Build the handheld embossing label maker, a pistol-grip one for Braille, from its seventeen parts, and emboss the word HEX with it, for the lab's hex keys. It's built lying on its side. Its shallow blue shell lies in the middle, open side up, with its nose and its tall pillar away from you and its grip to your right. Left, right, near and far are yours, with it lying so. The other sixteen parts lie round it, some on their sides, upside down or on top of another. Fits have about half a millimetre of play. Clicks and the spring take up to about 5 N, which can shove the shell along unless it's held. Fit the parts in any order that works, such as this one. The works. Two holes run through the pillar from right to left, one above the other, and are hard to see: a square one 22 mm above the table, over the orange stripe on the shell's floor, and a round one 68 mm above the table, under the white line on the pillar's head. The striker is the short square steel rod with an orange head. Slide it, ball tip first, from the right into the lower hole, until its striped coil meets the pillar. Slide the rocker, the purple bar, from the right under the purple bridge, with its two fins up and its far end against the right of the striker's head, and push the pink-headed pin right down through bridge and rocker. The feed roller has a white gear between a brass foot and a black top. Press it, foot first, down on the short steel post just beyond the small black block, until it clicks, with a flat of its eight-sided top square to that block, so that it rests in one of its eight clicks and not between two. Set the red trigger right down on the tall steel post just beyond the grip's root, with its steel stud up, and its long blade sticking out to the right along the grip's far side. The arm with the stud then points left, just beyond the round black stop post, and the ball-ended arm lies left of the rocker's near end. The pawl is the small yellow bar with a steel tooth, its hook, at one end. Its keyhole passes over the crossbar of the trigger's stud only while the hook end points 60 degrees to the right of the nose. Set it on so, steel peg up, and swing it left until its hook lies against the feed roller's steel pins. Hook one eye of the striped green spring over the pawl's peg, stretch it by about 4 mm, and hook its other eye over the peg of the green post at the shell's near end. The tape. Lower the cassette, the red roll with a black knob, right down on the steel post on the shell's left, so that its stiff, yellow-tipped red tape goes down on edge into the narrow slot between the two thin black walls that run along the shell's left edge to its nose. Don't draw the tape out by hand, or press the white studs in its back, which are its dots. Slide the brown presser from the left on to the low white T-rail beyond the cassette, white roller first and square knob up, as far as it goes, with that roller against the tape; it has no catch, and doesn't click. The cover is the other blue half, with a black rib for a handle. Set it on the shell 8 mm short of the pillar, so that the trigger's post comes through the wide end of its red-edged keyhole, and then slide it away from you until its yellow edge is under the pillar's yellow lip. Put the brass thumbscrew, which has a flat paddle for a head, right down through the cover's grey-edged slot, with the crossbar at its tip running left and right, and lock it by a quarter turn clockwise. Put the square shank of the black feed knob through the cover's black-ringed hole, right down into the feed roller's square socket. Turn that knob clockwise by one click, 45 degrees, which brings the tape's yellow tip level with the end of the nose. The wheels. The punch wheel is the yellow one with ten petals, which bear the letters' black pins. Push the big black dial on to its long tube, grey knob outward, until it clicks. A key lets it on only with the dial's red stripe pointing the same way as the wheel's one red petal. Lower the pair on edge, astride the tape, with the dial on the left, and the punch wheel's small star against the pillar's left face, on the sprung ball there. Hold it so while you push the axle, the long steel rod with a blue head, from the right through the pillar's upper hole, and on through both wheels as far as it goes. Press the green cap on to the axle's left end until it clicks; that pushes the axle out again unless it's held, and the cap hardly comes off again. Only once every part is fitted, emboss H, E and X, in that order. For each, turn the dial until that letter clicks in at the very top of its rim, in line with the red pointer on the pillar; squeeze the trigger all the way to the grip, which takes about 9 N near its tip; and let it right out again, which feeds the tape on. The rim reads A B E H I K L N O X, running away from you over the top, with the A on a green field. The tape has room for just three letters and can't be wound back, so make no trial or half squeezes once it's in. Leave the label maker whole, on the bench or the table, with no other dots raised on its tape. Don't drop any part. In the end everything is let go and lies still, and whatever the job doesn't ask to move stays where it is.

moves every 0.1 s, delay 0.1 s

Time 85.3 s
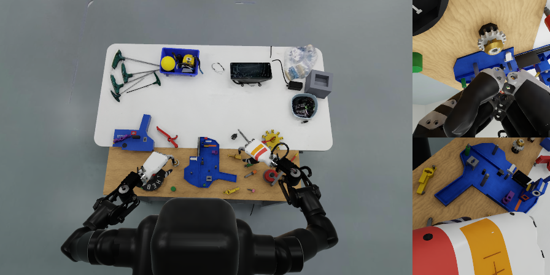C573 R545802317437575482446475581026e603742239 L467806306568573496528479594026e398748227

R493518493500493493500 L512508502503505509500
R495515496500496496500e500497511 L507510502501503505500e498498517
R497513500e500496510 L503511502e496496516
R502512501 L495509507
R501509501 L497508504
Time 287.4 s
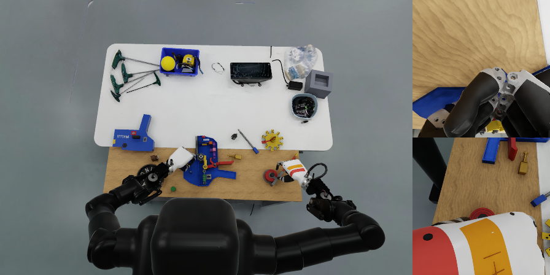C573 R585802299437577493490501599031e618702242 L488826314552584487551481584000e412750257

R498507500 L495507496
R499506500 L495507496
R500504500e501506496 L495507496
Re501504495 L495507496
L495507496
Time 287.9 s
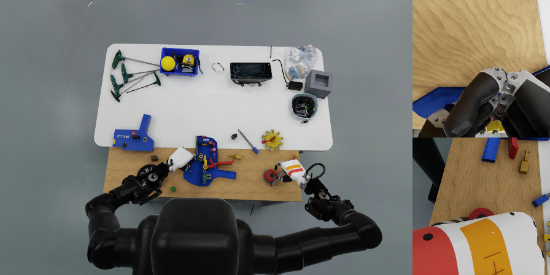C573 R584805299436577492489501599031e617705242 L488826314552584487551481584000e412750257

R502500499 L495507496
L495507496
R501499502 L495507496
L495507496
L495507496
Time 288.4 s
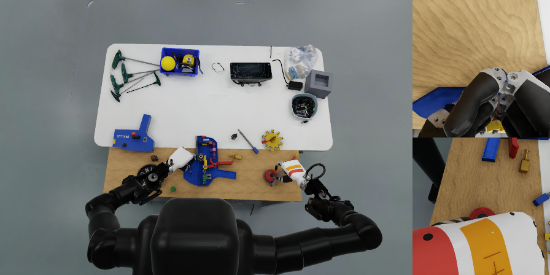C573 R584805299436577493490501599031e618705241 L488826314552584487551481584000e412750257

L495507496
L495507496
R498506499 L495507496
R497512499 L495507496
R495515499 L495507496
R495514499 L495507496
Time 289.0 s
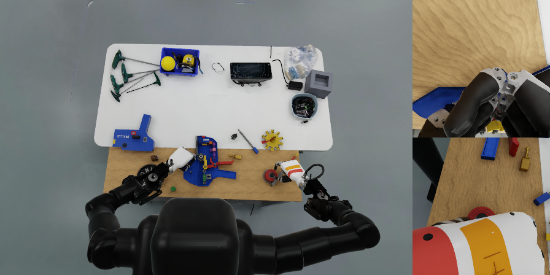C573 R584807299436577493490501599031e617707242 L488826314552584487551481584000e412750257

R496511499500501501500 L495507496
R497509499 L495507496
R497508499e499510495 L495507496
R497508499e500510494 L495507496
R499507498 L495507496
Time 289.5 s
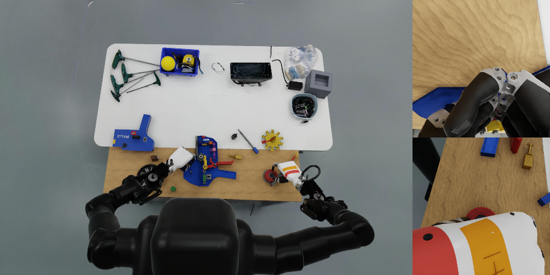C573 R582812299436576494490500600031e616712243 L488826314552584487551481584000e412750257

R498506498 L495507496
R497506500 L495507496
R498504500 L495507496
R499502500 L495507496
R500501500500500500466 L495507496
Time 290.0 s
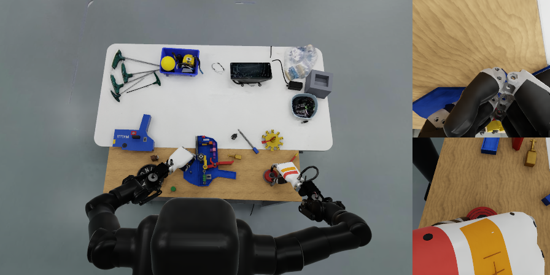C573 R582814299436576493491501600031e616714242 L488826314552584487551481584000e412750257

R500500500500500500466 L495507496
R499500500500500500488 L495507496
R499500500500500500488 L495507496
R499500500500500500488 L495507496
L495507496
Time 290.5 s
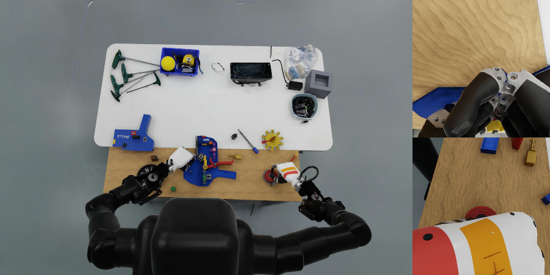C573 R582815299436576494491501600017e616714242 L488826314552584487551481584000e411749257

L495507496
L495507496
L495507496
L495507496
L495507496
L495507496
L495507496
R500491500 L501500500
R500482500 L506493503
R498472507504497499490 L499476504499500502500
R494466514508493499490 L491460504501500502500
R492470517510492500490 L474467504501499504500
R491477517510492500490 L466479502501499504500
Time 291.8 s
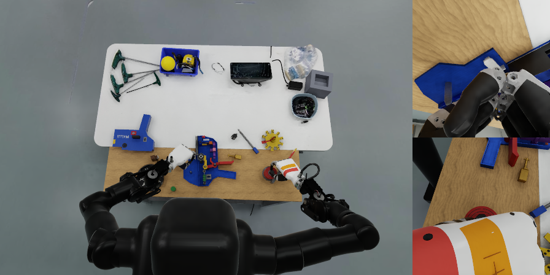C573 R579804301436577494484495599017e617708241 L486816315549586486552484584000e406746258

R490481515509492499490 L462484501501499505500
R494487511506495500490e501502495 L475491500500500503500
R494488510506495500490e501503494 L475492500500500503500
R493488508507494499490 L470488499500500504500
R490484511509492499490 L463486500500499505500
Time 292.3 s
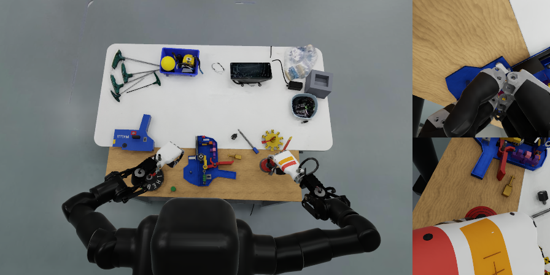C573 R574796307438578496472482594017e618708240 L473808315544589487552486584000e396738256

R493488509506495500490 L475492500500499503500
R494488509506495500490 L475492500500499503500
R491486509508493499490 L470489498500500504500
R489483512509492499490 L463487499500500505500
R492489508506495499490e500505496 L475492499499499504500
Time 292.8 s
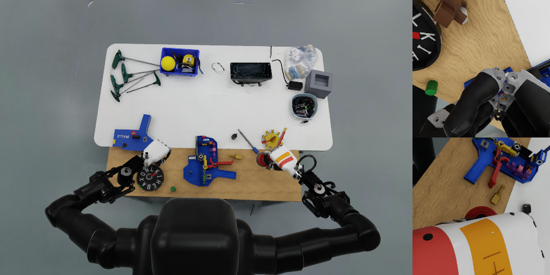C573 R569790311439579498460471587017e618707241 L459802315539591488553489584000e388729253

R492488508506495499490e501506495 L474492500500499504500
R491488505507493499490 L470488500500500504500
R488485507508492499490 L463485501500500504500
R493490506505495499490 L475491500500500503500
R492489507506495499490 L475490501501499504500
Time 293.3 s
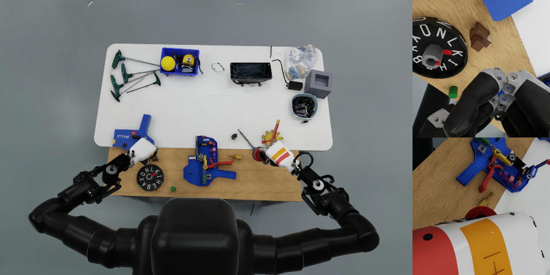C573 R565784314441581500449463578017e617709240 L445797315533593487553493585000e382719249

R489487507508493499490 L472487500501499504500
R487483509510492499490e499508498 L464485500500499504500
R492489506506495499490e500508496 L476491499
R492492504505496500490 L474491500500499504500
R487490504507493499490 L470488500500500504500
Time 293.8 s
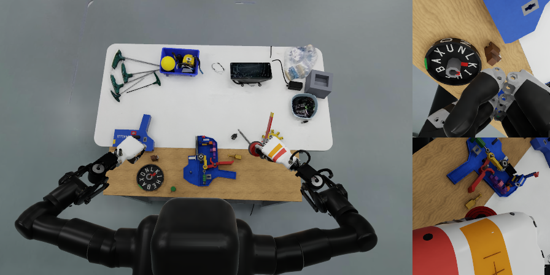C573 R560778317443582504440455566017e617711240 L432792315529595488553495585000e378711246

R484485507510492499490 L464485500501500505500
R490489506507495500490 L475490501501499503500
R485487507507495500490 L475491501500499503500
R476483510511492500490e496515503 L470489499500499504500
R477482510510493501490e496516502 L471489501501499504500
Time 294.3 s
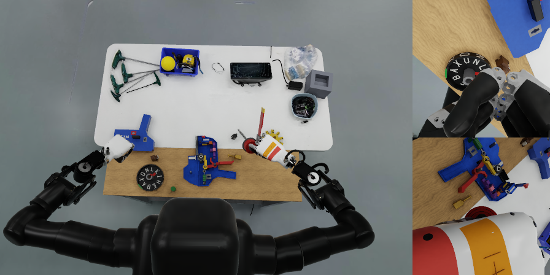C573 R552773320444582508432448552017e616713243 L419786315523597488553498585000e377703242

R477488507507496503490 L479492500
R472488507507496503490 L483494500500500502500
R467484509508495504490 L483494500500499503500
R466484510505497506490 L486494500
R465487510503499507490e488526507 L488495500
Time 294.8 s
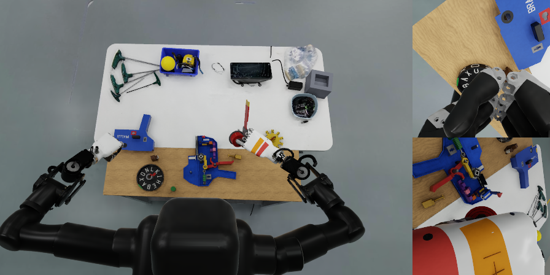C573 R538766324439578514430439538017e613720246 L410782315519598489552500585000e376698239

R464489508502499508490e486528506 L490496501500500501500
R479493504501500506490 L493497501
R479497503498501505490 L497498501
R471497505496502506490
R462495504496501508490e482523508
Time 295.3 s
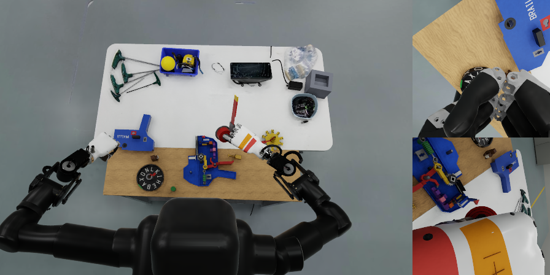C573 R524763327431571514437432538017e608729250 L407781315518598489552500585000e376696239

R477496503498501505490e487517503
R478501501495502505490
R472506501491503505490
R463506499490502505490
R465509497490502503490
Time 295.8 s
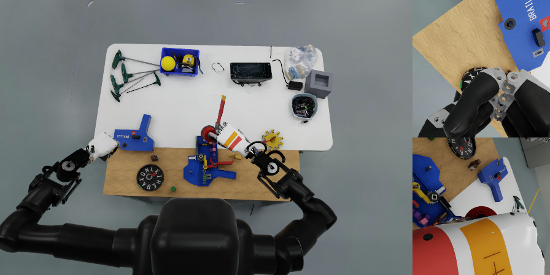C573 R509764328426566510445431547017e600738253 L407781315518598489552500585000e376696239

R467514494488502501490
R470516493488502500490
R473518491488501498490
R476522488487500496490
R481518489490500496490e489501510
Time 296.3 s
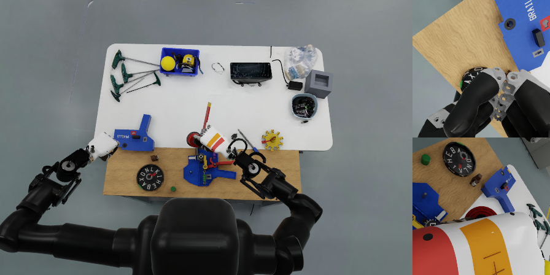C573 R494773324427568497446444563017e592743258 L407781315518598489552500585000e376696239

R485519488490499494490e491499511
R487524485488498492490
R490517488491499494490
R493518486491498493490
R494523481488496491490
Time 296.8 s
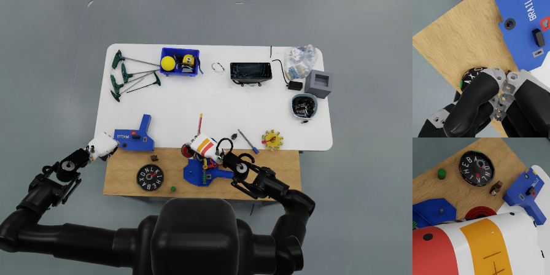C573 R488784317435574482439464571017e586744262 L407781315518598489552500585000e376696239

R496515488492497494490
R499512488492497494490
R501518481489495491490
R500512487493496494490
R500509489493497495490
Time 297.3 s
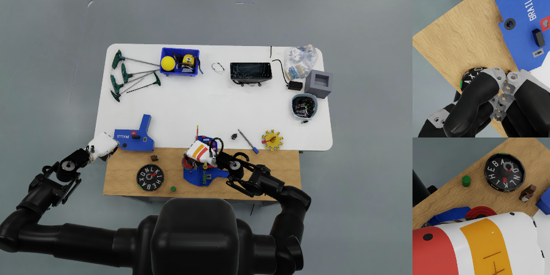C573 R487793308448578464431486571017e583743266 L407781315518598489552500585000e376696239

R502511485491496494490
R502511485492496494490e496494509
R501505493496498497490e498494507
R501507499
R501510500499500499490
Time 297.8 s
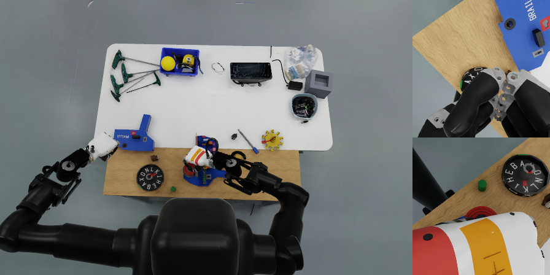C573 R487798303456577453426499568017e582741268 L407781315518598489552500585000e376696239

R501511498
R500509498
R500506498
R500505499
R500506500
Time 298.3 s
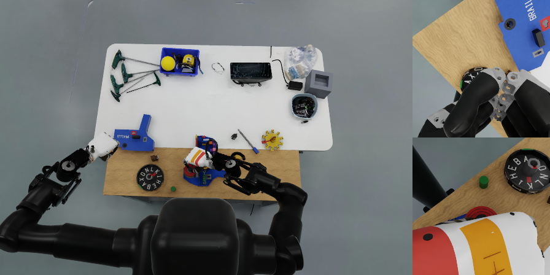C573 R487802302457577453426500568017e581742268 L407781315518598489552500585000e376696239

R501507500
R500507499
R500504500
hold
hold
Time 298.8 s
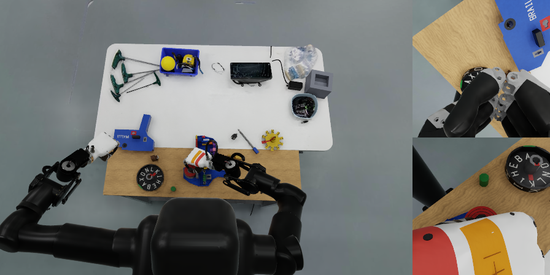C573 R487804302457577453426501567017e580743268 L407781315518598489552500585000e376696239

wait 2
R500503500499500500490
R500505500
R500505500
R500504499
R500504499
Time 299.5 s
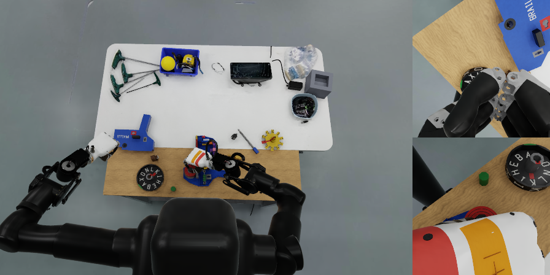C573 R487806302457577452426501568017e579743268 L407781315518598489552500585000e376696239

R500504499
R500504499
R500504500
R500504500
R500504500
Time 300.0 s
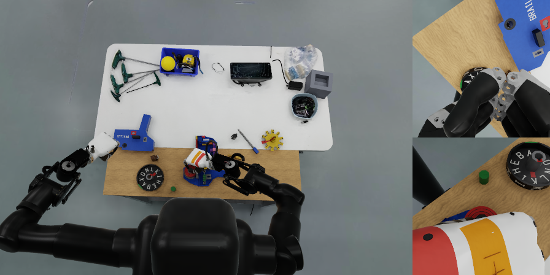C573 R487807302457576452426501568017e579744267 L407781315518598489552500585000e376696239

R500506499
R500507499
R501507499
R501507499
R501508500e498498503
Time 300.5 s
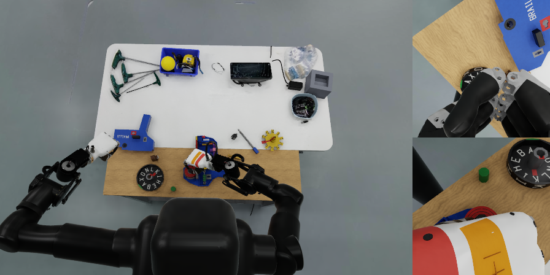C573 R487810302457576452426501567017e578744267 L407781315518598489552500585000e376696239

R501508500e498497504
R501506500
R500505500
R500504500
R501504499
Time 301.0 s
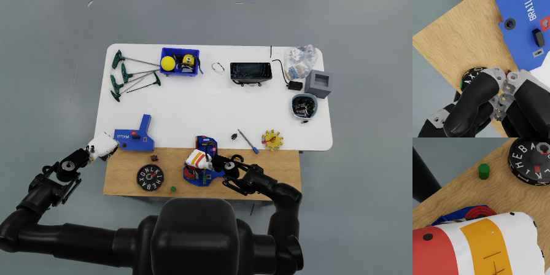C573 R487813302457576452426501568017e577744268 L407781315518598489552500585000e376696239

R501504499
R501504500
R500503500
R501503499
R501502499
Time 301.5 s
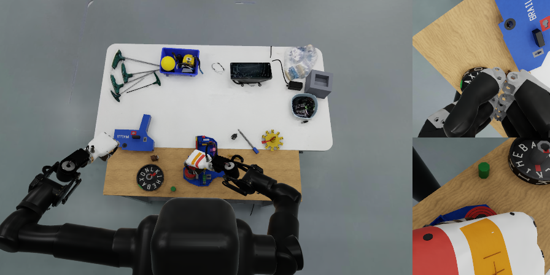C573 R487814302457576452426501567017e577745268 L407781315518598489552500585000e376696239

R501502499
R501502499
R501502499
R501502499
R501502499
R501502499
R501502499
R501502499500500499519
R501502499500500499519
R501502499500500499514
R501502500500500500505
hold
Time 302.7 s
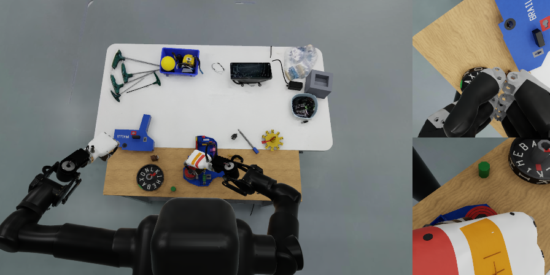C573 R487814302457577452426501567024e577745268 L407781315518598489552500585000e376696239

hold
hold
R506498507 L507505500500496498540
R513496514 L514511501500492496540
R525492518501501499500 L521517498500490494527
R533490515502502497500 L523519498500489494508
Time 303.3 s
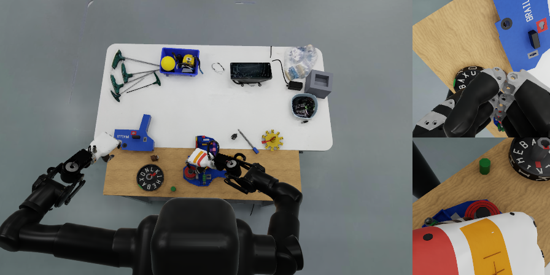C573 R490813305457576452426501567024e578743268 L409783317522597492545498589033e376698239

R531490512502502497500 L521517497499490494505
R532489508502503497500 L521516498499491494500
R534488505503503497500 L521516499500491494500
R538489504503504496500 L523516498500490494500
R525494502502503497500e518486497 L516512497499494496500
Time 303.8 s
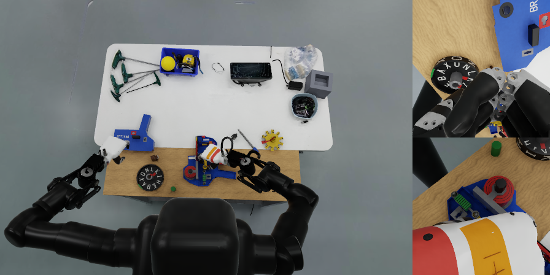C573 R506808308459580456429502570024e590737266 L418790317531595498527493596036e377706241

R525493502502503497500e518485497 L516512497499494496500
R531489503503502497500 L517513499500491495500
R538487504504503496500 L522516498500491493500
R525492503502503497500 L516512497499494495500
R524493502502503497500 L515512497499494496500
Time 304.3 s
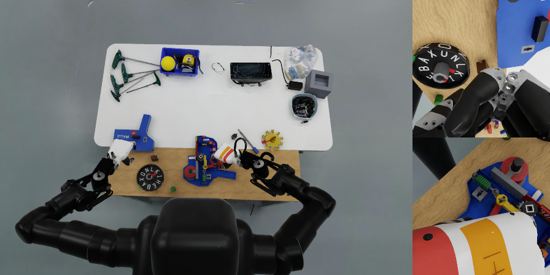C573 R520804309462584462432503573024e600730262 L425795317538593503513492599036e379714243

R530490502503503497500 L517513499500491495500
R538488503503504496500 L522516498500490494500
R525493502502502497500 L517512497500494496500
R525493502502502497500 L516511498500494496500e509522496
R530490501503503497500 L515513500500491495500e512527495
